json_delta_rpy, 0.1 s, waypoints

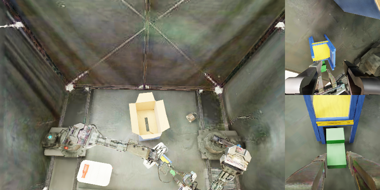R -192 -191 65, 58 64 -50, 74 -67 0, 21. L -95 -91 170, 8 -40 -91, 69 -64 34, 43. Camera -234 23 1239, 44 -1 -90, 2 -100 1

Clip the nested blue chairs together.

{"right": {"position": {"x": 2.7, "y": -0.1, "z": -1.2}, "rotation": {"roll": 0.1, "pitch": -0.4, "yaw": -0.4}, "grip": 0.00}, "left": {"position": {"x": 5.3, "y": -3.3, "z": -12.2}, "rotation": {"roll": 5.3, "pitch": 6.5, "yaw": 0.4}, "grip": 0.84}}
